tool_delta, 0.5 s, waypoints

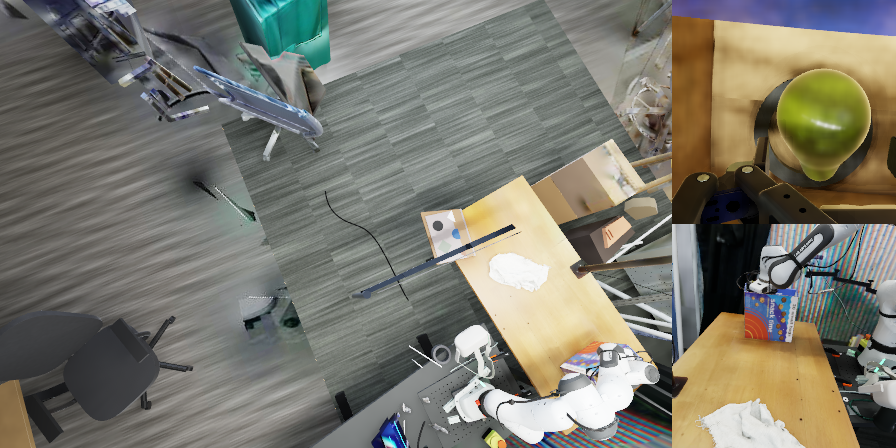R 1297 1946 -322, 4 100 -6, -79 -1 -62, 78. Camera 2015, 0 98 19, 100 0 0

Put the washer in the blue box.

R506502355500500500499
